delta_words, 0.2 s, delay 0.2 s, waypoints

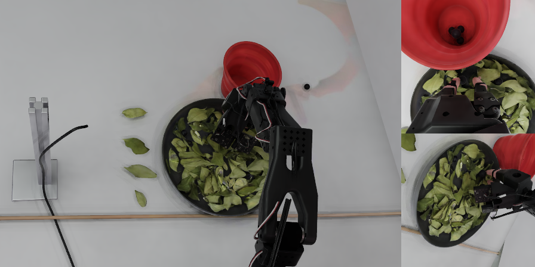R 271 712 374, 5 98 17, 89 4 -44, 20. Camera 753, 25 87 42, 96 -27 0

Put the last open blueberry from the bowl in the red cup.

R left 6 up 1 tipaway 0 open 1
